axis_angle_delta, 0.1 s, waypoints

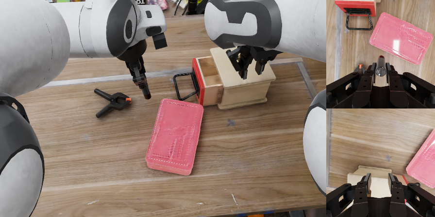R 565 -278 220, 0 -9 -100, -19 98 -8, 32. L 580 -12 205, 1 -18 -98, -100 -9 1, 17. Camera 12 3 883, 57 -7 -82, -12 -99 0

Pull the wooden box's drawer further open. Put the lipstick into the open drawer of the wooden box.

right position: -1.4 -2.1 1.1; rotation: -0.71 -0.39 -0.59 2.1; gripper: 3.2
left position: 1.7 -2.5 0.1; rotation: 0.57 0.23 -0.79 0.3; gripper: 0.0
